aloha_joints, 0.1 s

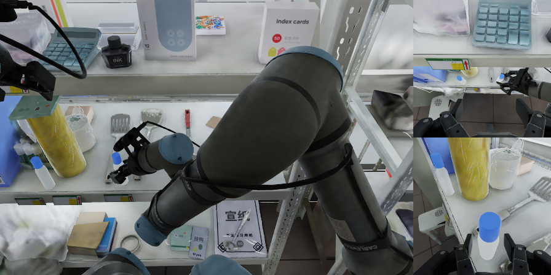R joints -33 -128 -112 19 93 -2, 499 259 542, 39 66 -64, 86 -51 0, 55. L joints -45 -53 -110 -85 73 40, 370 343 903, 49 3 -87, 3 -100 -2, 87. Camera -112 1 1228, 74 -2 -67, -2 -100 0
[-0.781, -0.927, -1.915, -1.487, 1.267, 0.694, 0.99, -0.584, -2.230, -1.956, 0.324, 1.630, -0.037, 0.63]

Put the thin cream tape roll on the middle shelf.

[-0.781, -0.927, -1.915, -1.487, 1.267, 0.694, 1.00, -0.585, -2.212, -1.966, 0.318, 1.631, -0.037, 0.64]
